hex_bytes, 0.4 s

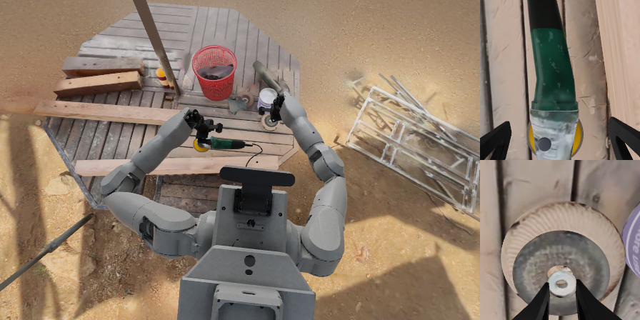R 219 1249 693, -11 99 0, 0 0 100, 23. L -138 1151 531, 35 94 -5, -12 -1 -99, 84. Camera 1299, 2 94 33, 100 -2 0

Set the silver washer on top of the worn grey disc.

8078057FE7C980B7F79CC8008008008008008000EA
